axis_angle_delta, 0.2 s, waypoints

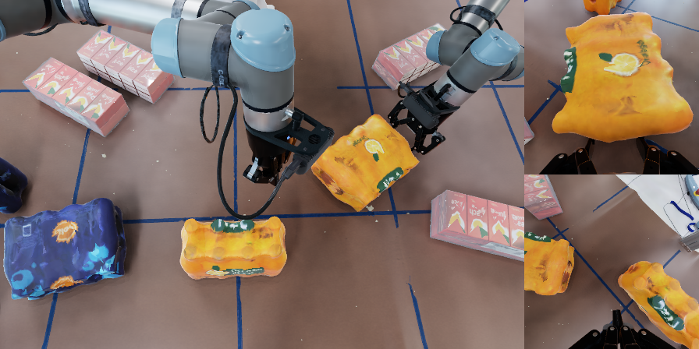R 589 63 202, 18 10 -98, 73 -68 7, 3. L 431 415 41, 18 -32 -93, -87 -49 0, 71. Camera 852 -4 791, -42 7 -90, 6 100 5

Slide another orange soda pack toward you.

right position: -2.4 1.9 0.0; rotation: -0.13 -0.20 0.97 29.6; gripper: 0.0
left position: 2.1 -7.9 0.2; rotation: -0.04 -0.02 1.00 12.1; gripper: 7.1
